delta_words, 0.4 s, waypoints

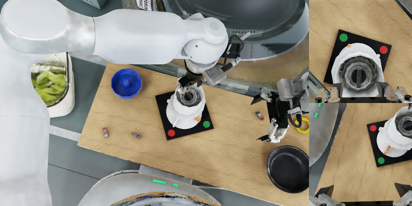R 271 814 224, -26 97 -2, -6 0 100, 97. L 112 901 349, 0 100 0, -85 0 -53, 53. Camera 1264, 0 95 32, 100 0 0

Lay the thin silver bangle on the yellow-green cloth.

R right 0 tipaway 0 L right 1 down 52 near 1 tipaway 0 open 1
